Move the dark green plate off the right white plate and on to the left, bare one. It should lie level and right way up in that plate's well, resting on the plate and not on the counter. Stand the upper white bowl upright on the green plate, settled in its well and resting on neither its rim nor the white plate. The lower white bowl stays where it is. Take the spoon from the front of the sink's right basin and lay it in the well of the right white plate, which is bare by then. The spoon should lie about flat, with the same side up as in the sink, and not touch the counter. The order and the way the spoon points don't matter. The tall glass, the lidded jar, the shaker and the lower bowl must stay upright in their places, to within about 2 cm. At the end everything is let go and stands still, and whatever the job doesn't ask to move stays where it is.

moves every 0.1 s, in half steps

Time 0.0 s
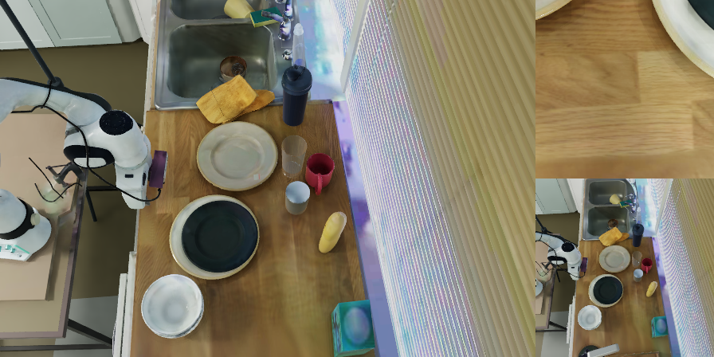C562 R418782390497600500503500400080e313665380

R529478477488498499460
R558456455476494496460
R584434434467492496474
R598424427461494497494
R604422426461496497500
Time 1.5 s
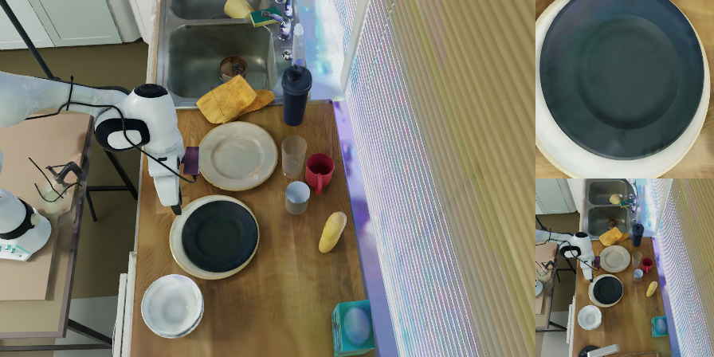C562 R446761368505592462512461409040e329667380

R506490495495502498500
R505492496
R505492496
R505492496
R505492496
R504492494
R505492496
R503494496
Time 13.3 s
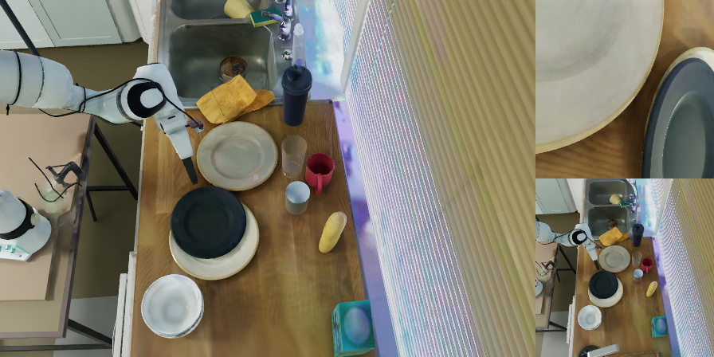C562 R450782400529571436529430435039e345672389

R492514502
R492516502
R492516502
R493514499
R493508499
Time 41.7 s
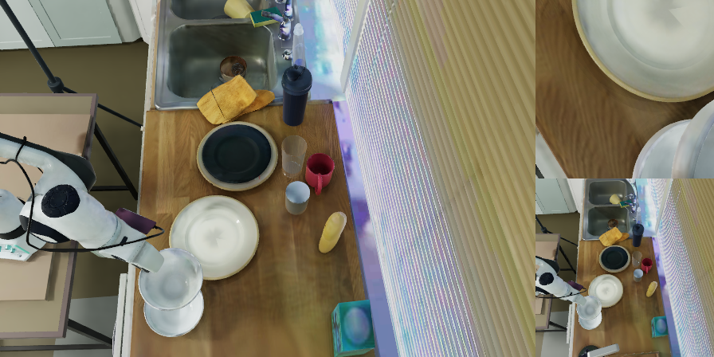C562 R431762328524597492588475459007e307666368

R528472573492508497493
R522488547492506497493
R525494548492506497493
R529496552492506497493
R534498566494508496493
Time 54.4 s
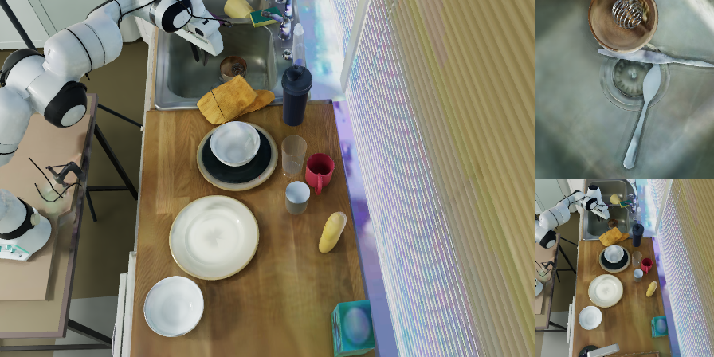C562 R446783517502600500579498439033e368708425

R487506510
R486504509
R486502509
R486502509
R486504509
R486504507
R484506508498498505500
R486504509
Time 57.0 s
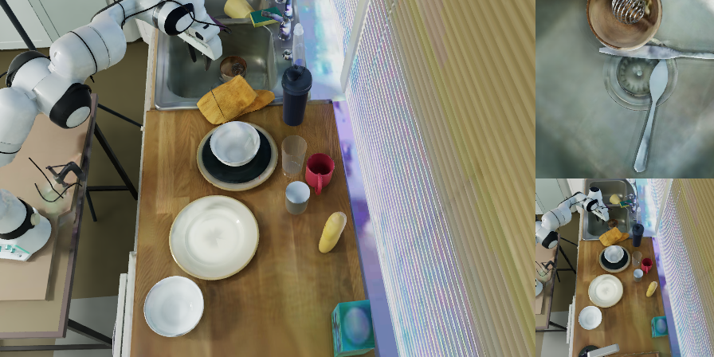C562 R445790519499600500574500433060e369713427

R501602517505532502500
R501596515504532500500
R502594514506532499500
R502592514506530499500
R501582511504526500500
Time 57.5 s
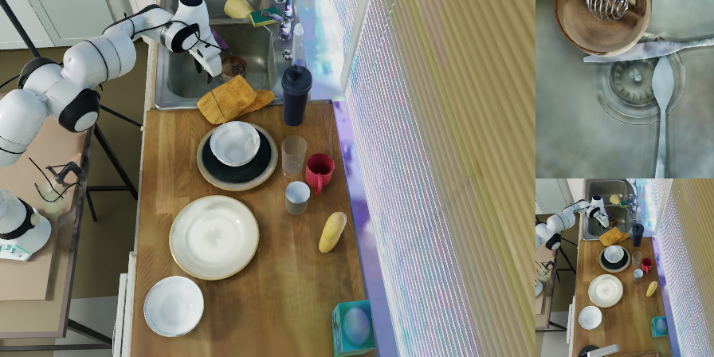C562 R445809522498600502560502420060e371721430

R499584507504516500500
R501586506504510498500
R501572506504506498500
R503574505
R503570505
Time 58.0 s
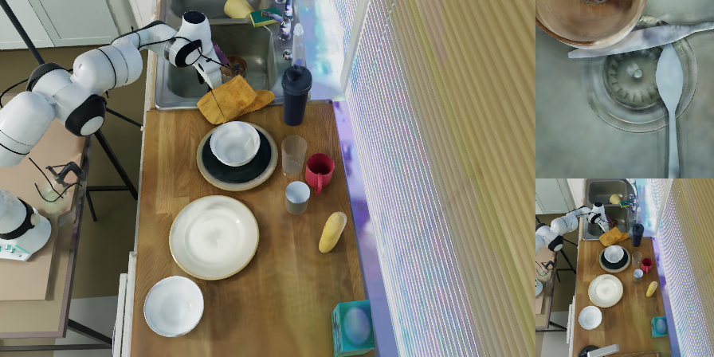C562 R445824522498600502556503417060e372728432

R505566506
R506546508
R506540508
R508532507
R508530507
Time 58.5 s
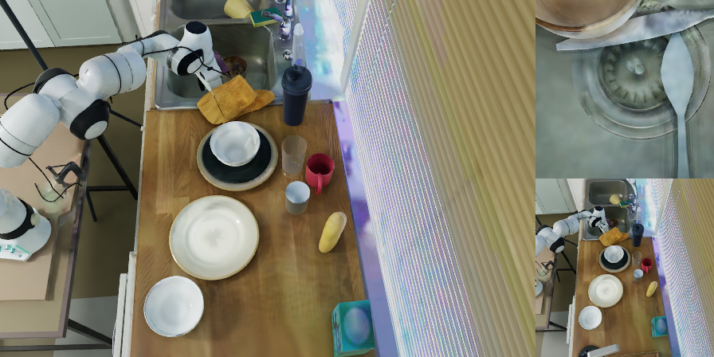C562 R444834522497600502556503417060e372734433

R508528507
R508526507
R508524507
R507522506
R507520506
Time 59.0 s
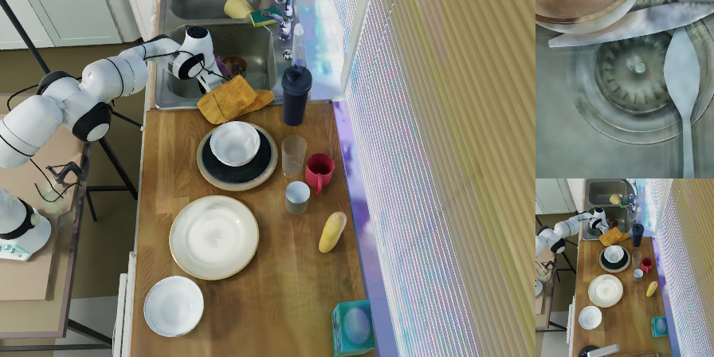C562 R444838522497600502555503417060e373737433

R507518506
R507512506
R507508506
R507504506
R507500506
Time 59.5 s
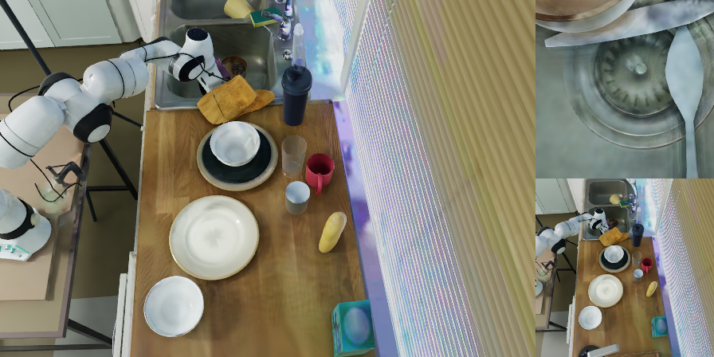C562 R445840522498600502555503417060e373739434

R506500504
hold
hold
hold
R496506502504500503512
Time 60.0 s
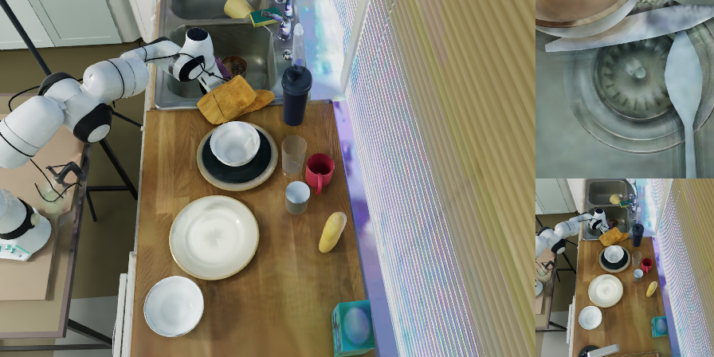C562 R445840523499600503555503417063e373739434

R492510502505500506512
R492516502505500506507
R494520501504500505500
R496524500
R498526501
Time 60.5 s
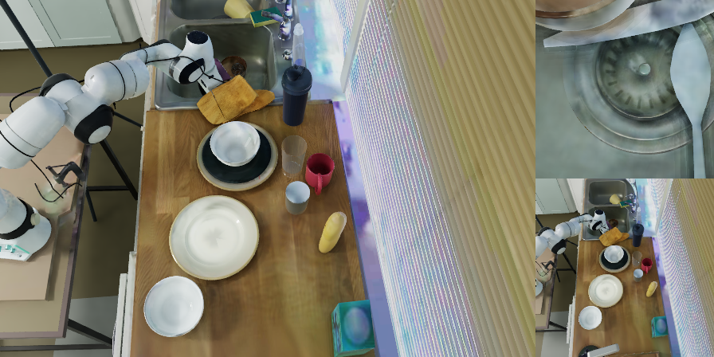C562 R444844523498600504555505416072e373741434

R498522501
R501520502
R501516502
R501512502
R499510503
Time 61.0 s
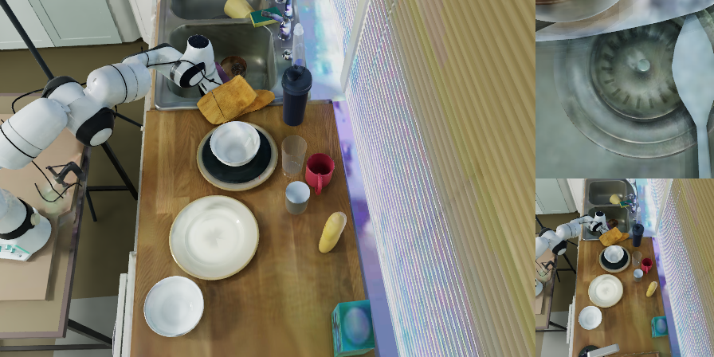C562 R444847522497600504554505416072e373743434

R499508503
R499508503
R499508503
R499512503
R499516503
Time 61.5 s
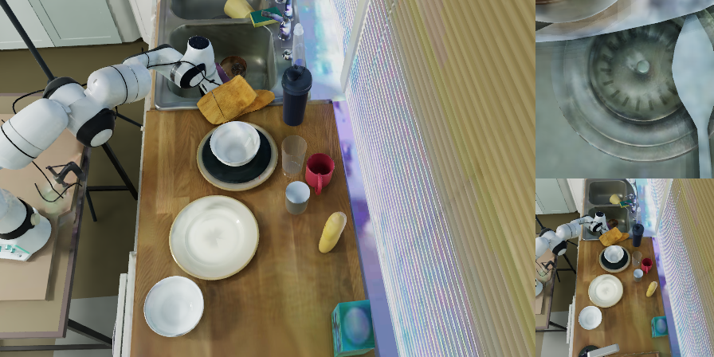C562 R445848523498600505554505416072e373744434

R496516502
R496516502
R496516500
R496516500
R493516499
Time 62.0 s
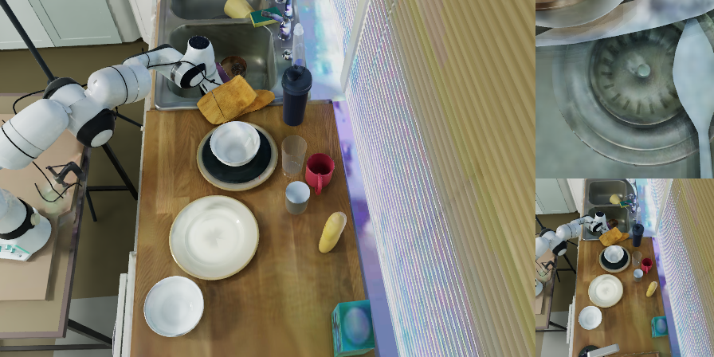C562 R445848523498600505554505416072e373745434

R493516499
R493516499
R493516499
R493516499502496504462
R493516499502496504462
R493514499502496504476
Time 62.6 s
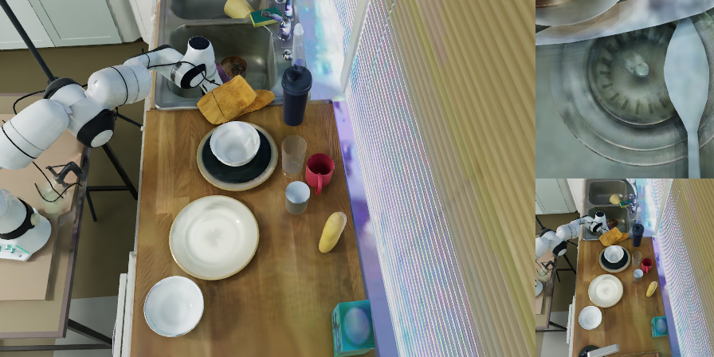C562 R445848523498600505554505416037e373745434

R493506499502496504495
R494506501
R494506501
R494506501
R494506501
R494506501
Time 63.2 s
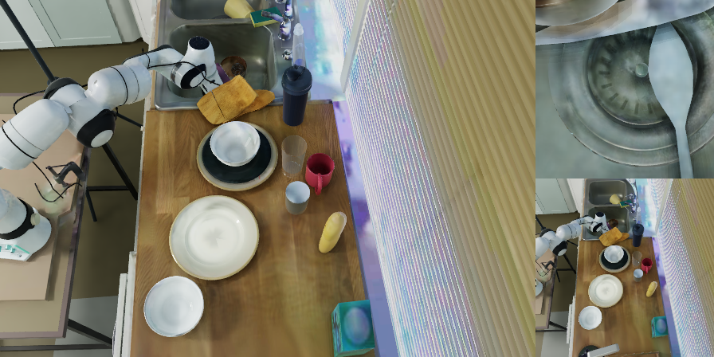C562 R445849523498600505554505416035e373745434

R494506501
R493506499
R493506499
R493506499
R495506498
R495506498
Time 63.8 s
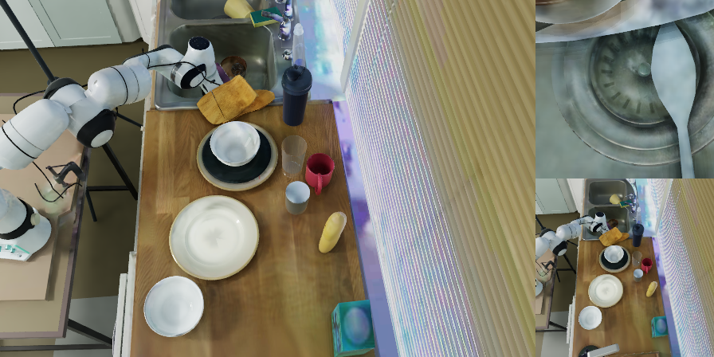C562 R445849523498600505555505417035e373745434

R495506498502500504484
R495506498502500504484
R495504498501500502492
R495504498
R495504498
R495504498
R495504498501500502506
R495504498
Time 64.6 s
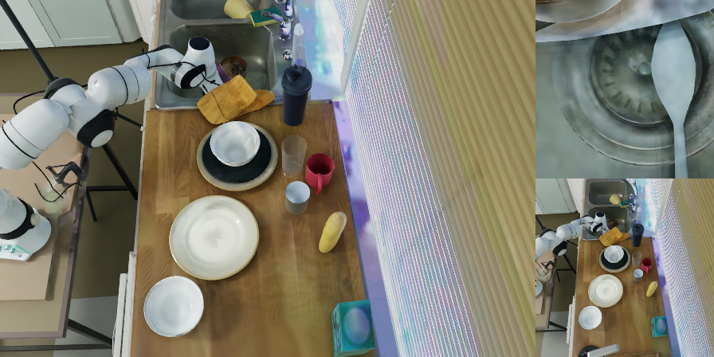C562 R445849523497600505555506417023e373745434

R495504498
R496504497
R496504497
R496504497
R496504497
R496504497
R493498494498500501500
R490492494496500502500
R485488492495500503500
R481486487493500503500
R477482484491500504500
R474478482489500505500
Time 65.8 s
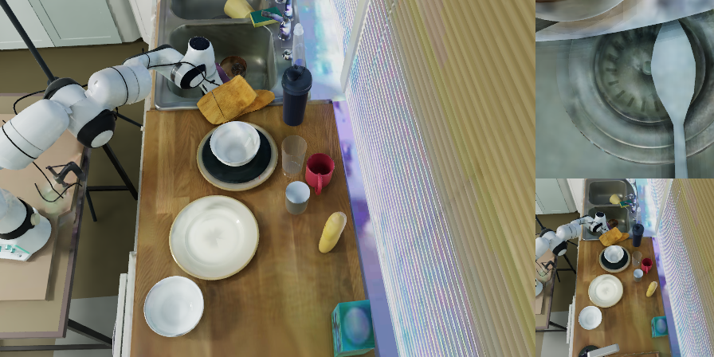C562 R444849523497600506555506417023e373745434

R473474480487500504500
R473472480485500505500
R477464480487500504500
R485458483489500501500
R493442486492502497500
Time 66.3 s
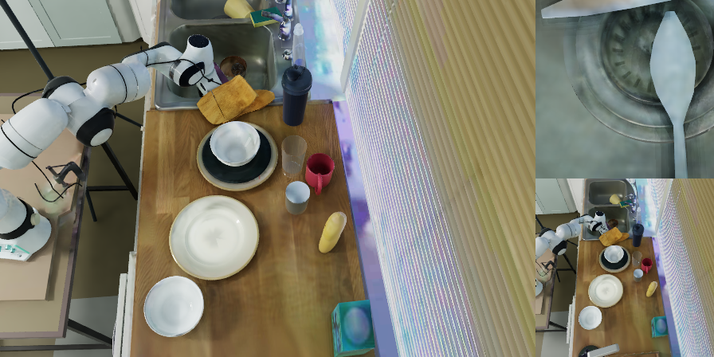C562 R441848522494600502556506417023e372743434

R498426486496502495500
R503406488497502493500
R506394488498504490500
R506412484498504492500
R504436480497504493500
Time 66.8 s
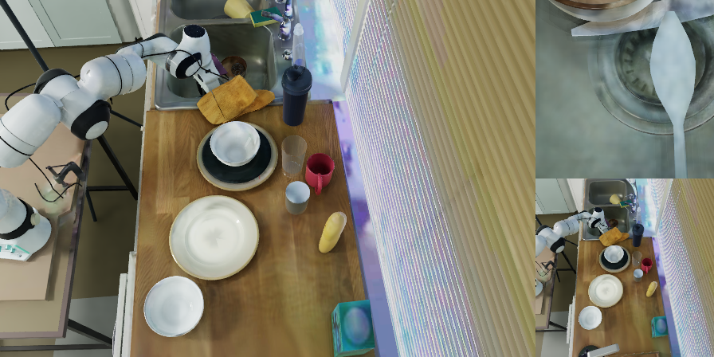C562 R441837524496600504557505418023e372735434

R504460476496506495500
R505474478496506495500
R507478481496506495500
R507476483496506495500
R508472485496506495500
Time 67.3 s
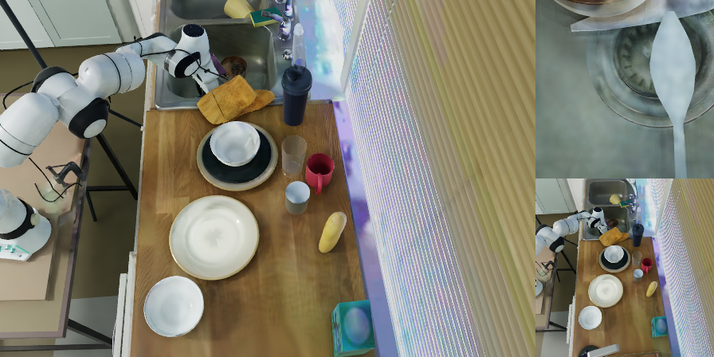C562 R440836523495600503557505418023e372732433

R509472487496506495500
R509472487496506495500
R509472487496506495500
R509472487496506495500
R509472487496506495500
R508472485496504495500
R506478484496502495500
R504488485
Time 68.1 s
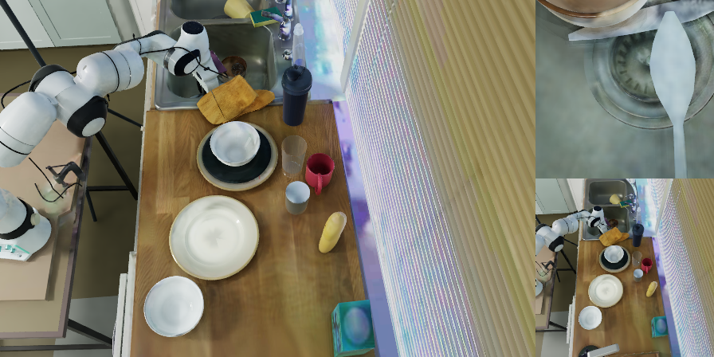C562 R441833522497600503555505417023e372730432

R501496488
R502500490
R503502492
R504500494
R506500493
R506500493
R506500493
R504498494
R505498496
R505498496
R505452496
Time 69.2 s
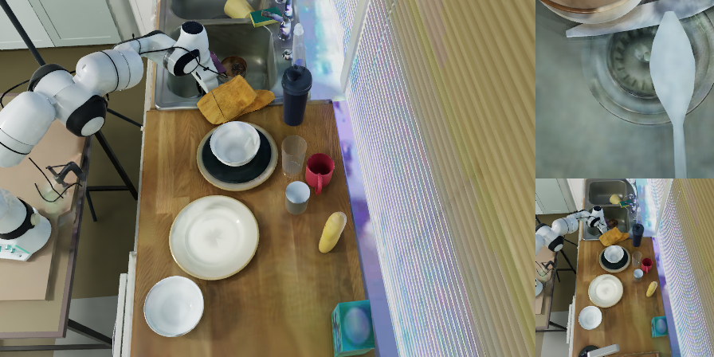C562 R441833522497600503555504417023e372728432

R505404496
R504362494
R498336490
R490330483
R482336480
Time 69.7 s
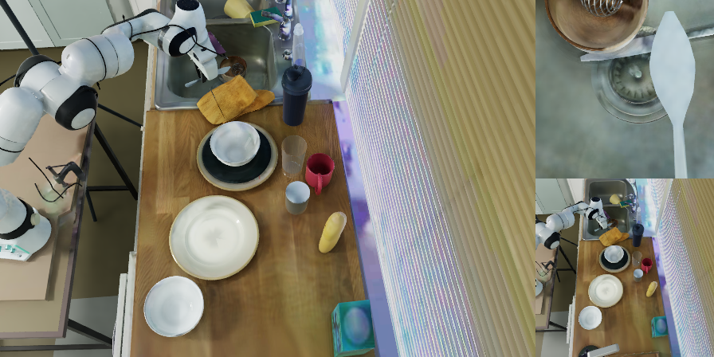C562 R443811522499600502556502417023e370719430

R472348469
R466356461497502504500
R462360452
R458362445499502503500
R458370427
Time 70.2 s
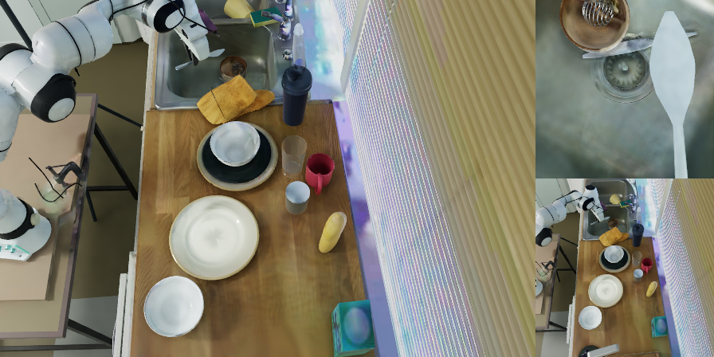C562 R440779515501600500555500417023e363700422

R459380409499500503500
R464414397
R471444392501498502500
R474468395
R481486427505494502500
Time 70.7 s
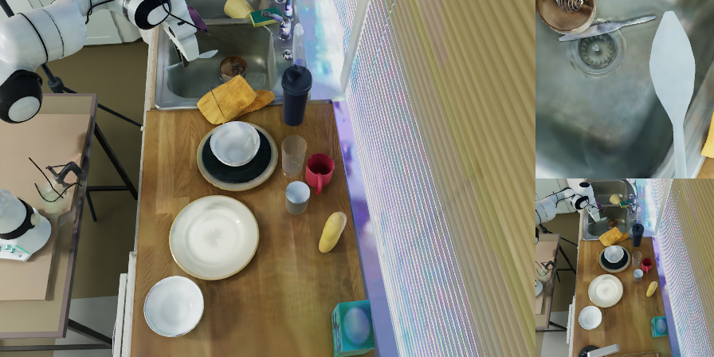C562 R437764498502600498553498415023e355685411

R485496432507494501500
R489500430507494501500
R493502419506494499500
R496498436506494499500
R497494433508494498500
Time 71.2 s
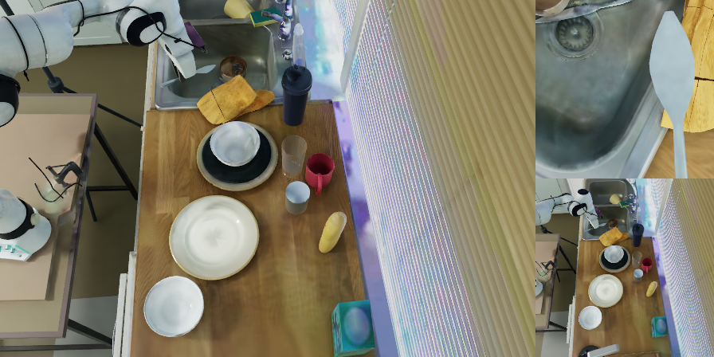C562 R436765481501600499553498415023e349677402

R495492429508494498500
R497492419508494498500
R499492436508494498500
R501492433507494497500
R500492431507494497500
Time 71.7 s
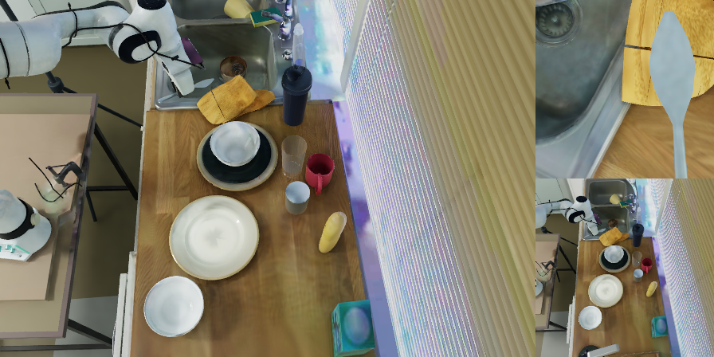C562 R435766467502600500553499416023e342673395

R501492422507494497500
R502490439508496498500
R502488435508496498500
R503488432509494496500
R505490422509494496500
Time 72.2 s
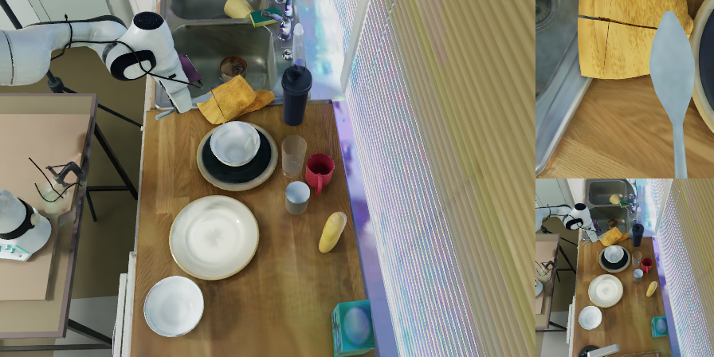C562 R435767452502600501553500415023e337670390

R505488440509494496500
R503488437507494497500
R505486436509494496500
R507488426509494496500
R507486441508494494500
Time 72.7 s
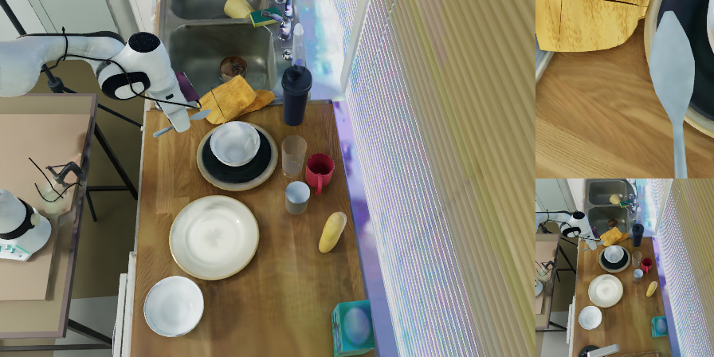C562 R435768438502600502553500416023e331668386

R507486437508496494500
R509486436508496494500
R511486426508494494500
R513486443506494495500
R515486439508494494500
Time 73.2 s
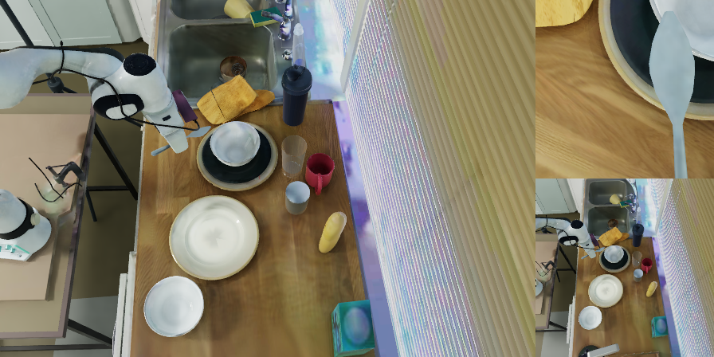C562 R436768422503600503553501415023e326666382

R519486438508494494500
R523486427508494494500
R522486443506494495500
R524486440506494495500
R528486438506494495500
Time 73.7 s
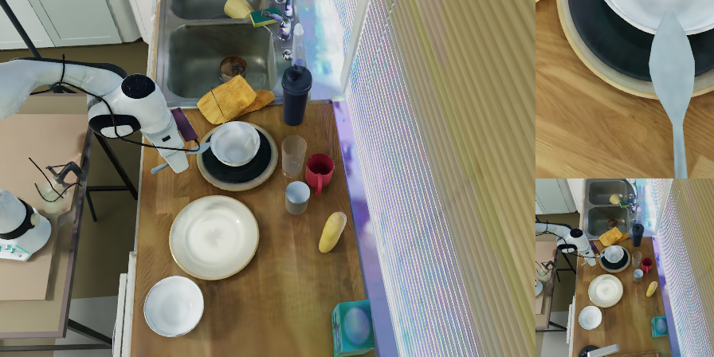C562 R437769408504600504553501415023e325666380

R533486429506494495500
R531486443506494495500
R536486441506494495500
R540488439506494495500
R547490431506494495500
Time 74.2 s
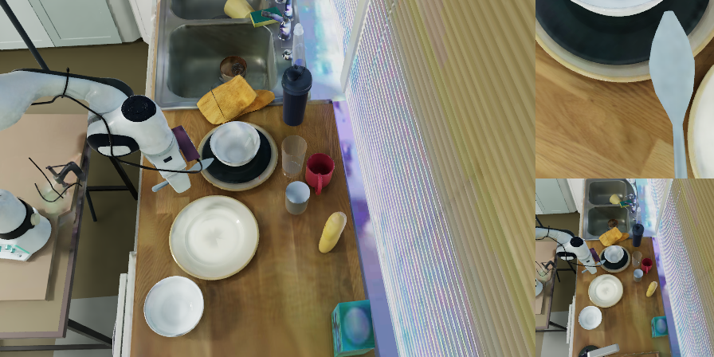C562 R440769393504600505553502416023e325666378

R545490445505496496500
R555492443505496496500
R563494441505494496500
R574496432503494496500
R569496445503494496500
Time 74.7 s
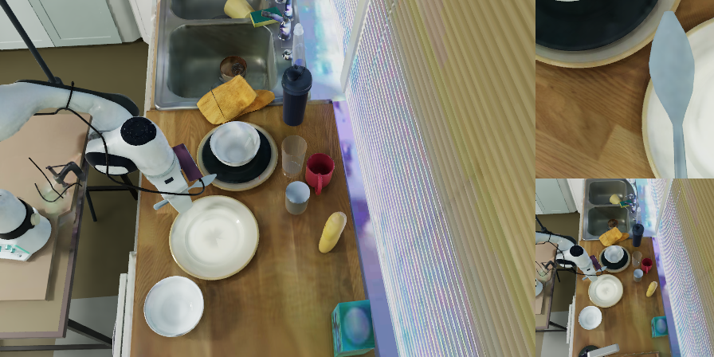C562 R442769381505600506553502415023e326666377

R573500439503494496500
R574502436503494496500
R578502427503494496500
R572502441503494496500
R570518442502494499500
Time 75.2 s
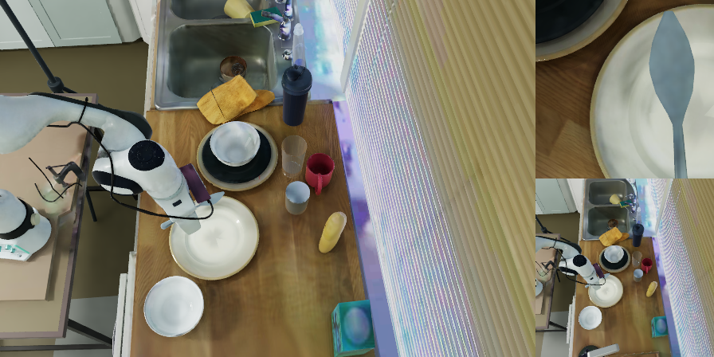C562 R449771367505600506553502415023e333668376

R567534446502494499500
R564538452502494499500
R559556461501494497500
R556570469500494496500
R550560480500494496500
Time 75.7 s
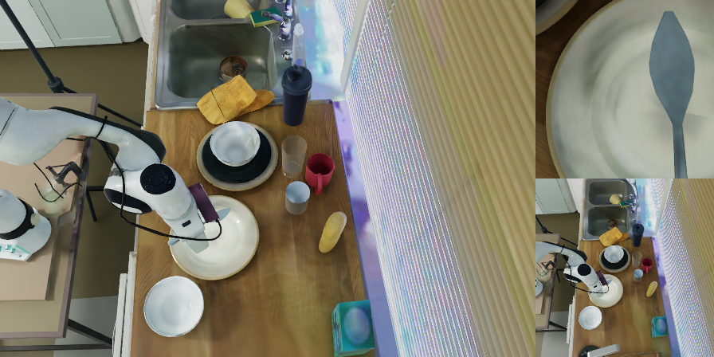C562 R453779359504600506553503415023e341670375

R543558488503494496500
R538554495503494496500
R534536497502494495500
R532532498500494496500
R530530499502494495500
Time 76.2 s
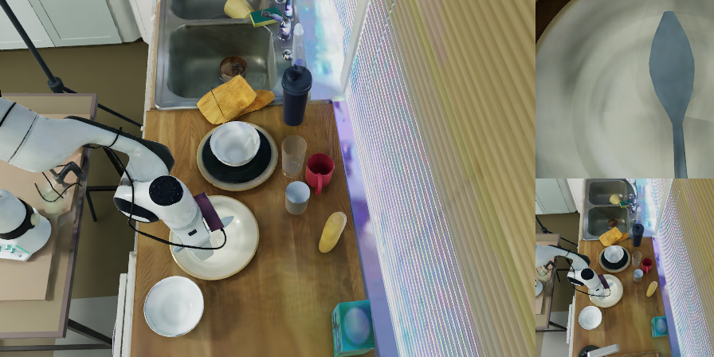C562 R454789358504600506553503415023e347672375

R529522501502494495500
R529522501502494495500
R529522501500494496500
R529518501502494495500
R529518501502494495500
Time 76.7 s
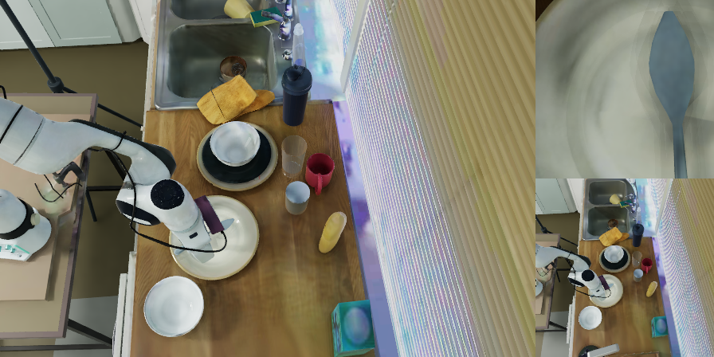C562 R454793358504600506553503415023e349673375

R529518501502494495500
R529514501502494495500
R529514501500494496500
R529512501500494496500
R530512503502494495500
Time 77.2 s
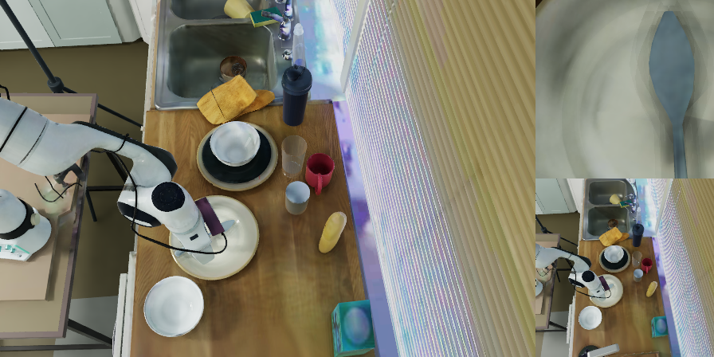C562 R454795358504600506553503415023e351674375

R530512503502494495500
R529512504502494495500
R529510504500494496500
R529508504500494496500
R529504504502494495500
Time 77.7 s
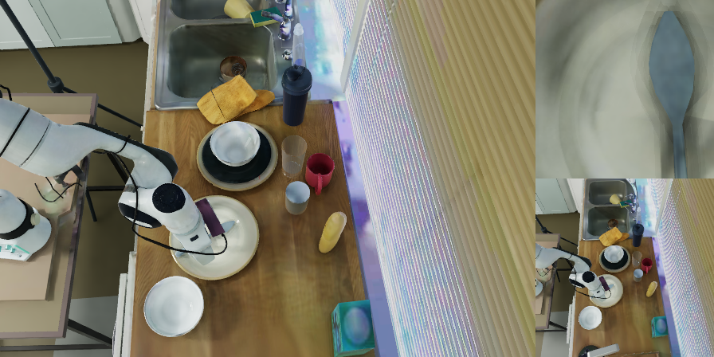C562 R454797358504600506553503415023e351674375

R529504504502494495500
R529502504502494495500
R529502504502494495500
R529502504502494495500
R529502504502494495500
R529502504500494496500
R526502503500494496500
R522502500
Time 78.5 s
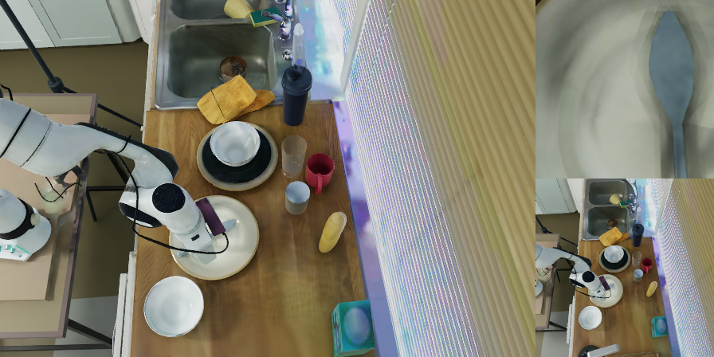C562 R456797358505600507554503416023e352675375

R520500499
R520500499
R520500499
R520500499
R520500499
R518498500
R515500499
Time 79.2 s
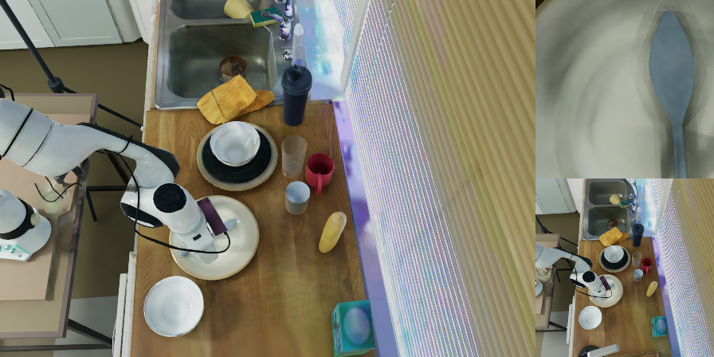C562 R457797358506600507555502417023e352675376

R511500499
R506500499
R504498498
R504498498
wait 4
R503498501501500502519
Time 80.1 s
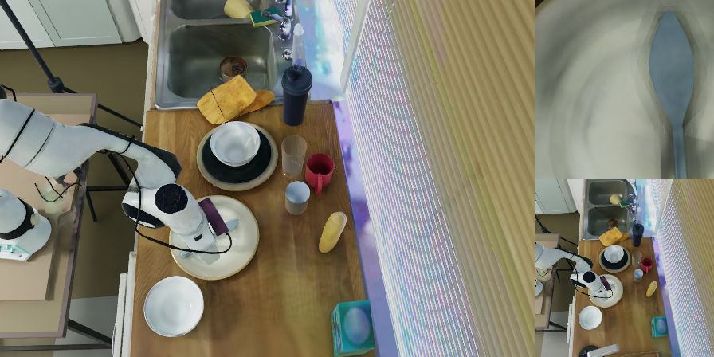C562 R458797358507600507555502417027e353675375

R501500502501500502519
R500500500501500502511
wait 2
R496500502
R496498502
R496494502
R496470502
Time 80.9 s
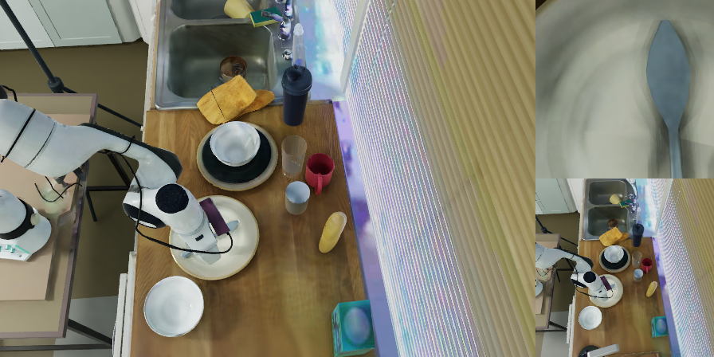C562 R459797358507600507555502417041e353675375

R495444503
R489418501
R479398499
R461380497
R446368494
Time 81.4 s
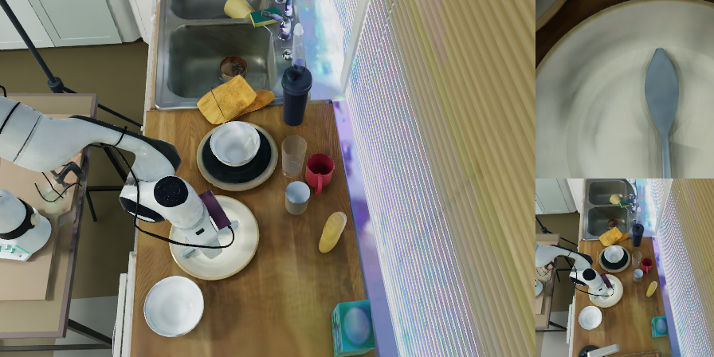C562 R460786359507599509556504417041e350674375

R436364491
R431364491495504503500
R443402492495504503500
R456444492495506503500
R467480491495506503500
